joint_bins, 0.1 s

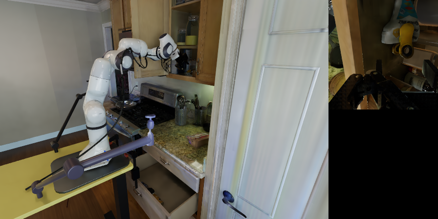R joints -9 19 17 -78 -14 142 104, 817 69 588, 73 0 -68, 68 -1 73, 63. Camera -232 -983 725, 57 74 -34, 79 -61 0

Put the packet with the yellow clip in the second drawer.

128 128 129 128 127 128 129 180
